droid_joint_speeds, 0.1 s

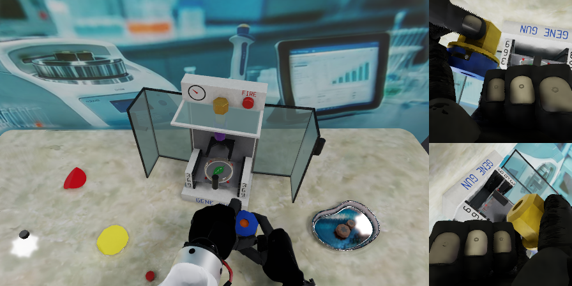R joints -101 -54 45 -90 -24 -16 -50, 366 -87 113, 45 89 0, -89 45 0, 43, tips -43 -95 214, -42 -161 211, -15 -109 143, -2 -110 132, 8 -111 124. L joints 105 -81 -47 -115 85 32 -17, 362 -71 151, 33 -69 -65, 92 38 8, 54, tips -38 92 212, -39 169 211, -10 112 139, 3 112 130, 13 114 120. Camera 74 -14 715, 70 0 -72, -1 -100 0

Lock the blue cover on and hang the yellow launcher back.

[0.00, 0.00, 0.00, 0.00, 0.00, 0.00, 0.00, 0.72, 0.010, 0.004, 0.001, 0.000, 0.000, 0.000, 0.000, 0.000, 0.000, 0.000, 0.000, 0.000, 0.000, 0.000, 0.000, -0.01, 0.01, -0.01, -0.01, -0.01, -0.02, 0.00, 0.58, 0.000, 0.000, 0.000, 0.000, 0.000, 0.000, 0.000, 0.000, 0.000, 0.000, 0.000, 0.000, 0.000, 0.000, 0.000]
